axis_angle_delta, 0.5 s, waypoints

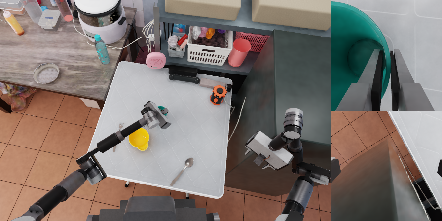R 293 -428 326, -4 5 -100, 69 73 1, 82. L 601 -42 92, 30 -29 -91, -80 -60 -7, 5. Camera 43 -24 1313, 44 -2 -90, -1 -100 2

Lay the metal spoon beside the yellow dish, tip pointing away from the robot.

right gripper: 8.2
left position: -0.1 0.2 0.4; rotation: 0.19 -0.31 -0.93 0.5; gripper: 3.0
